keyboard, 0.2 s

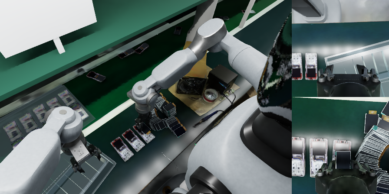R -9 857 462, 1 100 0, 71 0 70, 42. L -216 735 221, 6 100 -7, -76 0 -66, 67. Camera 901, 0 79 62, 100 0 0

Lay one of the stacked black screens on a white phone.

R> a1 f5 w1 e1 x4
